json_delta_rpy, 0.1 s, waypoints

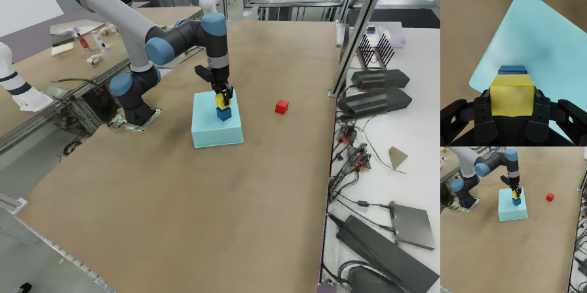R 532 45 200, -1 0 -100, -85 53 0, 47. Camera 839 -547 667, -34 56 -76, 91 40 -11

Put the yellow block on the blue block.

{"arm": {"position": {"x": -0.9, "y": -2.8, "z": -11.0}, "rotation": {"roll": 0.0, "pitch": -0.1, "yaw": 0.7}, "grip": 0.08}}
